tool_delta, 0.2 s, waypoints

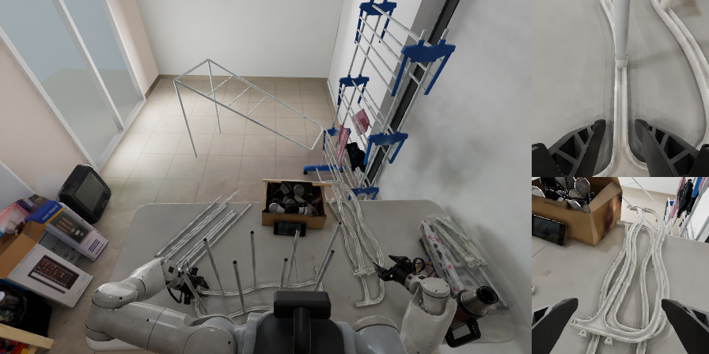R 502 1013 451, -27 59 76, 94 -3 35, 82. L -261 1171 381, 53 85 -3, -6 0 -100, 30. Camera 1196, 1 74 68, 100 -1 0

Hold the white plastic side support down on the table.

L499500504500500500499
